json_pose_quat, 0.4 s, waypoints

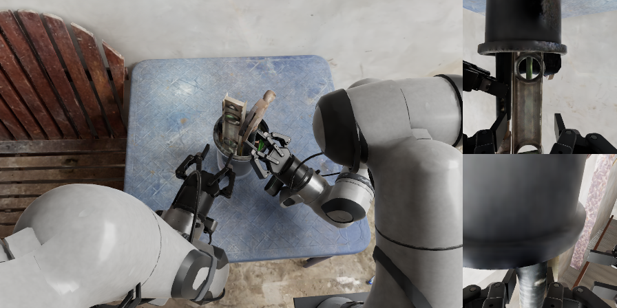R 459 -126 265, 54 74 40, -79 61 -5, 38. L 409 -38 290, 89 -45 -6, 45 89 0, 58. Camera 78 -11 1005, 42 -7 -91, -7 -100 5
{"right": {"position": [0.459, -0.126, 0.265], "rotation": [0.755, -0.261, 0.483, 0.358], "gripper": 0.038}, "left": {"position": [0.409, -0.038, 0.290], "rotation": [0.666, 0.167, 0.710, -0.158], "gripper": 0.058}}

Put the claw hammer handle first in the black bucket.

{"right": {"position": [0.456, -0.126, 0.246], "rotation": [0.753, -0.264, 0.482, 0.363], "gripper": 0.000}, "left": {"rotation": [0.665, 0.167, 0.710, -0.158], "gripper": 0.057}}
